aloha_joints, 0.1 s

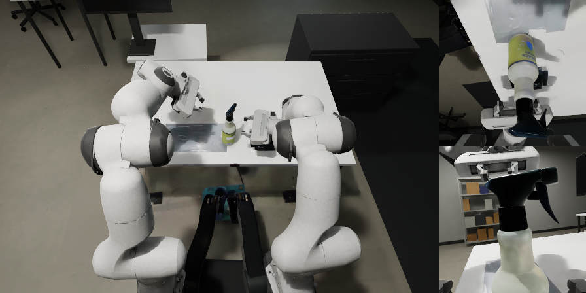R joints 6 37 -14 -113 98 92 -100, 603 -123 157, 22 97 -10, 97 -22 -7, 78. L joints -1 25 -2 -97 -52 105 -14, 629 81 284, -13 -76 -64, 98 -19 2, 42. Camera -161 41 1122, 56 -3 -83, -5 -100 1
[-0.022, 0.437, -0.027, -1.700, -0.900, 1.841, -0.240, 0.54, 0.103, 0.649, -0.240, -1.978, 1.705, 1.602, -1.743, 1.00]

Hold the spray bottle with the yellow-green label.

[-0.018, 0.478, -0.033, -1.657, -0.933, 1.833, -0.276, 0.54, 0.071, 0.734, -0.218, -1.903, 1.706, 1.511, -1.804, 1.00]
